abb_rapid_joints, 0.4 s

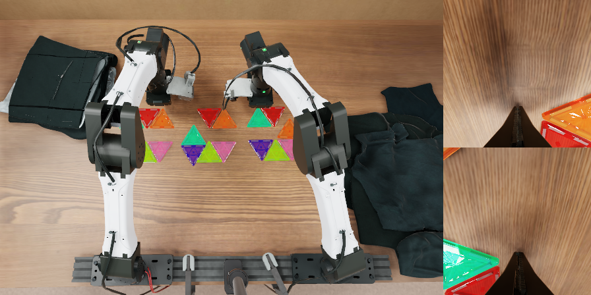R joints 20 144 123 -64 0 -71, 475 -83 14, 7 1 -100, 100 2 7, 3. L joints -7 142 119 -65 0 83, 479 195 13, 3 -1 -100, -100 -1 -3, 3. Camera 26 28 899, 32 0 -95, -1 -100 0
T_ROB_R: MoveAbsJ [20.4,144.3,122.7,-63.9,0.4,-71.5], vmax, fine, tool0;
T_ROB_R: g_MoveTo 3.5;
T_ROB_L: MoveAbsJ [-7.1,142.1,118.5,-65.2,-0.1,83.0], vmax, fine, tool0;
T_ROB_L: g_MoveTo 3.3;

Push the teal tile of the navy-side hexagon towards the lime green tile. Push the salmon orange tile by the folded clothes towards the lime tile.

T_ROB_R: MoveAbsJ [21.5,137.2,109.7,-59.3,-0.4,-70.4], vmax, fine, tool0;
T_ROB_R: g_MoveTo 4.0;
T_ROB_L: MoveAbsJ [-7.9,135.1,105.5,-61.3,-0.4,82.3], vmax, fine, tool0;
T_ROB_L: g_MoveTo 2.9;
